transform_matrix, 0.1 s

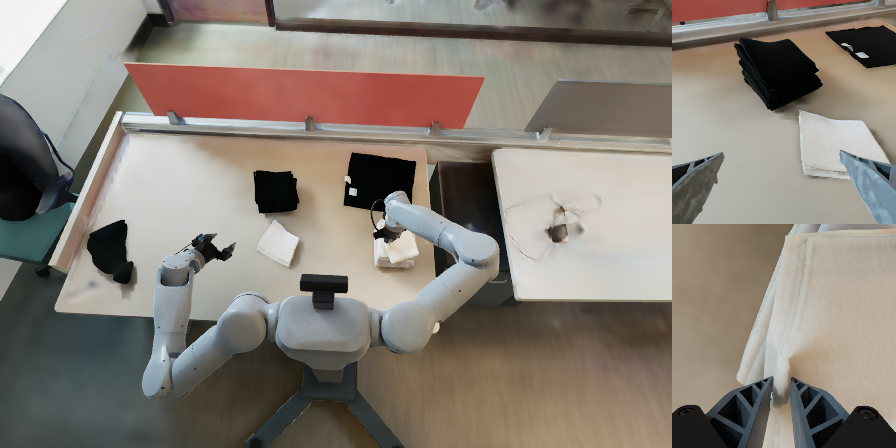R 409 -212 144, -2 1 -100, 37 -93 -2, 9. L 351 405 203, 76 -30 -58, -37 -93 0, 83. Camera -196 -40 1414, 47 3 -88, 6 -100 0
right matrix: 0.927 0.374 -0.019 0.409 0.374 -0.927 0.009 -0.212 -0.014 -0.016 -1.000 0.144; gripper: 0.009
left matrix: 0.538 -0.370 0.757 0.351 -0.212 -0.929 -0.304 0.405 0.816 0.003 -0.579 0.203; gripper: 0.083

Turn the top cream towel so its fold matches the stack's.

right matrix: 0.850 0.527 -0.001 0.409 0.527 -0.850 0.000 -0.220 -0.001 0.000 -1.000 0.154; gripper: 0.000
